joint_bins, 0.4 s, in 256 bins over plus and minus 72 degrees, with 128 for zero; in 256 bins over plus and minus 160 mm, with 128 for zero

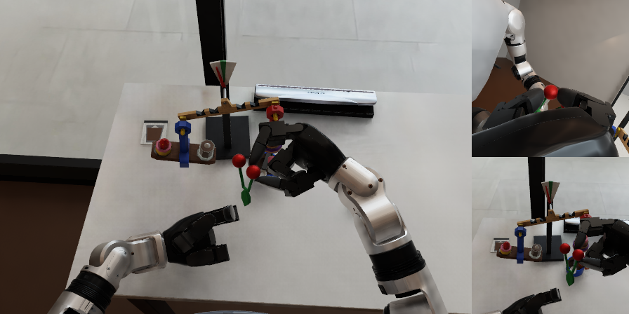R joints -24 -31 12 -10 29 13 27, 265 -26 215, -44 90 2, 85 40 35, 16, tips -12 67 124, -12 92 122, -48 37 56. L joints -14 30 -26 8 -79 43 -29, 230 25 134, 10 -46 88, 53 -73 -44, 24, tips 22 69 121, 25 100 126, 51 42 48. Camera 0 -6 709, 50 1 -86, 1 -100 -1

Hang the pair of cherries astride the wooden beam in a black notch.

130 134 129 128 132 126 127 0 128 128 128 128 128 128 128 128 128 128 129 128 127 128 127 129 59 128 128 128 128 128 128 128 128 128
